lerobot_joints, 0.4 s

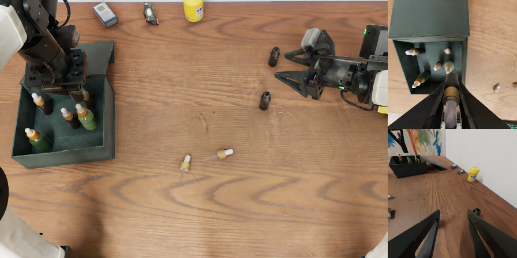R joints -6 118 63 11 -62 -46, 457 -149 109, 44 84 -33, 90 -43 9, 49. L joints 5 102 86 -67 -1 -2, 358 284 157, 13 4 -99, 13 -99 -2, 22. Camera 6 -4 711, 44 7 -90, 5 -100 -5
{"right_j1.pos": -6.2, "right_j2.pos": 117.5, "right_j3.pos": 62.6, "right_j4.pos": 11.1, "right_j5.pos": -61.5, "right_j6.pos": -46.1, "right_grip.pos": 54, "left_j1.pos": 5.2, "left_j2.pos": 102.0, "left_j3.pos": 86.5, "left_j4.pos": -66.7, "left_j5.pos": -1.4, "left_j6.pos": -2.5, "left_grip.pos": 24}

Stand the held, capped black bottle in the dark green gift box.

{"right_j1.pos": -7.9, "right_j2.pos": 133.3, "right_j3.pos": 65.9, "right_j4.pos": 39.5, "right_j5.pos": -57.0, "right_j6.pos": -23.2, "right_grip.pos": 55, "left_j1.pos": 15.9, "left_j2.pos": 114.0, "left_j3.pos": 100.7, "left_j4.pos": -67.8, "left_j5.pos": 0.7, "left_j6.pos": 6.4, "left_grip.pos": 10}
